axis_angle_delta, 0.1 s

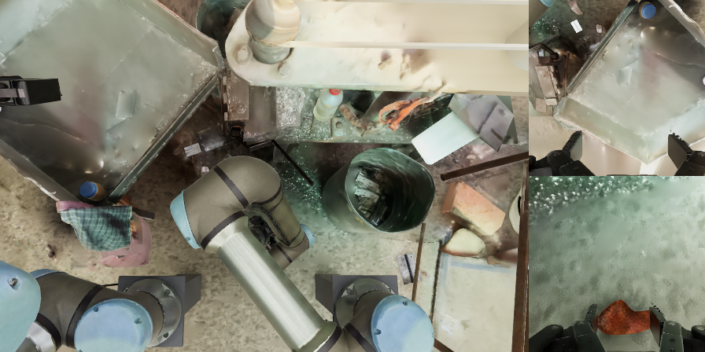R 211 -44 21, 21 -33 -92, -85 -53 0, 56. L 370 327 905, 49 1 -87, -1 100 1, 88. Camera 158 4 1351, 19 -2 -98, 0 -100 2

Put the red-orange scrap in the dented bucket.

right position: -0.8 0.5 4.4; rotation: -0.52 0.72 0.46 1.5; gripper: 4.6
